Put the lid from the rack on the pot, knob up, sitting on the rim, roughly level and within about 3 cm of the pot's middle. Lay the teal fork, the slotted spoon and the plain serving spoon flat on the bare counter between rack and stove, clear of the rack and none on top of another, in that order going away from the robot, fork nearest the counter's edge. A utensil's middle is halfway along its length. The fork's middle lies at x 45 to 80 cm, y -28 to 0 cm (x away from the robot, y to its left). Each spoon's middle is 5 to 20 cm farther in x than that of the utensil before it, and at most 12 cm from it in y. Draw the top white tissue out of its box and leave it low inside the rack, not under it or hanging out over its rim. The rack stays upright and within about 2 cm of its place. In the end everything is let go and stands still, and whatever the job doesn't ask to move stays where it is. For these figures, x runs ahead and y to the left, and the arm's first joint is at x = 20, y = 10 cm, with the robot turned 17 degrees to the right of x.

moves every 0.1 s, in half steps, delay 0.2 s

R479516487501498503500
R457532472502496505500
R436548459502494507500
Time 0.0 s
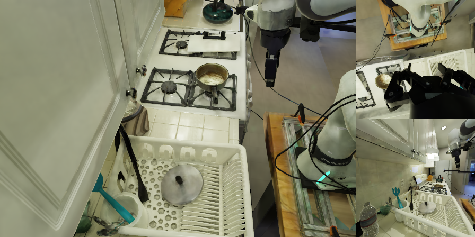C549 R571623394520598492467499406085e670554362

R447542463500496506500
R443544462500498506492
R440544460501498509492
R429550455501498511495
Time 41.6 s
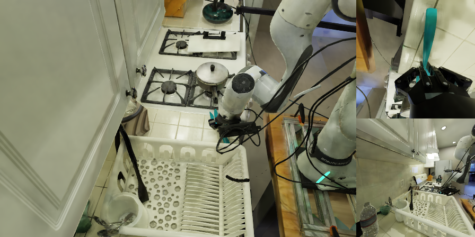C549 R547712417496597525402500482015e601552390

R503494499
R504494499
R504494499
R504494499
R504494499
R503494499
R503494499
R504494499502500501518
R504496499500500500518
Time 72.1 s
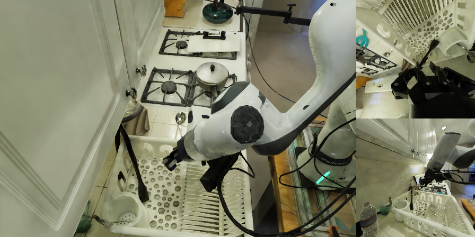C549 R494660350458583535438502422039e614546366

R434506422507492511500
R428508420508490513500
R422510412509488516500
R436512427504492512500
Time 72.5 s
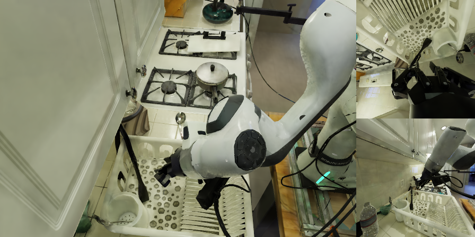C549 R488659341451579537443503418039e608547364

R430520425504492514500
R424522425502490518500
R416526418503488522500
R432526432501490515500
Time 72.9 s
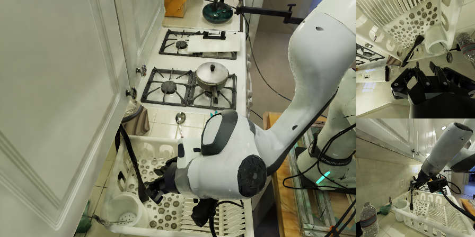C549 R481660331443573537448502415039e601550363

R428532433501490517500
R421532433500490519500
R415534429500488523500
R426532439500492519500
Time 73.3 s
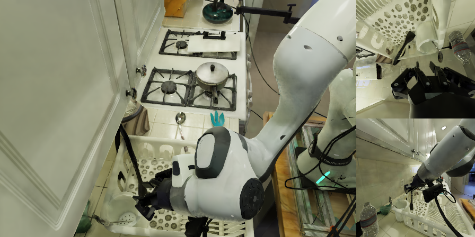C549 R473662323433566534454500411039e593554361

R431534443499492516500
R437530449499494515500
R442526455499494515500
R448524459500494513500
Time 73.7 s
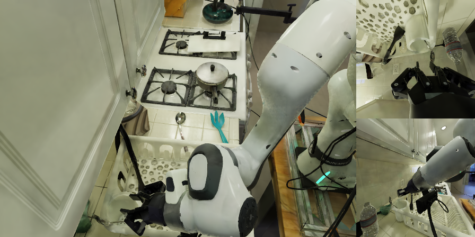C549 R465665316425559531459496409039e586559358

R453522463499496510500
R460520469499496510500
R463518473497498508500
R465518473497498508500
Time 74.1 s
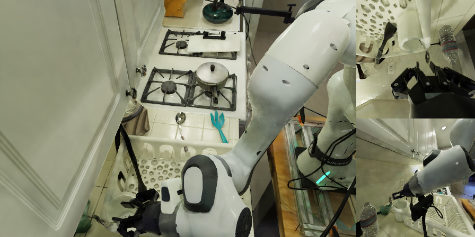C549 R460667311421554528463495407039e582562356

R467518474500498506500
R467518474500498506500
R472518478
R477516481
